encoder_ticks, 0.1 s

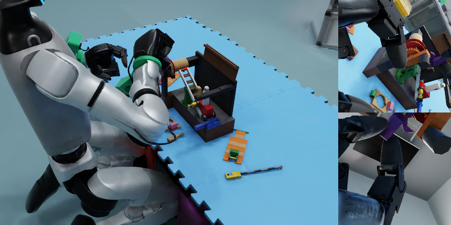R joints -42 -38 71 -14 -81 30 -13, 329 21 201, 87 12 -48, 10 91 39, 9, tips 8 78 123, 5 97 116, -42 46 51. L joints 20 52 -23 -11 -21 -27 15, 214 108 154, 10 -98 -18, -92 -2 -40, 51, tips -8 -57 130, -9 -116 125, -46 -48 60. Camera -94 -681 655, 41 67 -62, 85 -53 0
1575,1619,2861,1885,1121,2394,1904,9,8,78,123,5,97,116,-42,46,51,2280,2643,1781,1923,1814,1737,2224,51,-8,-57,130,-9,-116,125,-46,-48,60

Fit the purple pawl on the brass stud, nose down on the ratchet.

1501,1618,2893,1868,1092,2338,2029,0,8,78,123,5,97,116,-42,46,51,2280,2643,1781,1923,1814,1737,2224,57,-8,-57,130,-9,-115,125,-46,-48,60
